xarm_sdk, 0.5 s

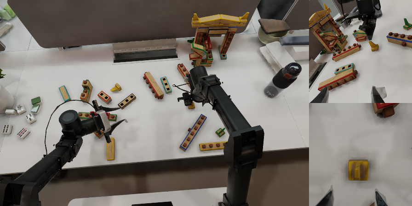R 460 -225 80, 25 2 -97, 9 -100 0, 44. L 368 99 183, 38 -91 -15, -84 -27 -46, 44. Camera 39 -28 903, 46 -1 -89, -7 -100 -2
right.set_servo_cartesian([459.7, -225.2, 79.5, 180.0, -14.4, 5.3])
right.set_gripper_position(424)
left.set_servo_cartesian([367.8, 99.5, 182.6, -107.7, -61.0, -142.0])
left.set_gripper_position(422)

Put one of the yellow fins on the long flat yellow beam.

right.set_servo_cartesian([468.6, -224.6, 47.8, 179.9, -15.1, 5.4])
right.set_gripper_position(229)
left.set_servo_cartesian([367.8, 99.6, 182.7, -107.6, -61.0, -142.0])
left.set_gripper_position(433)
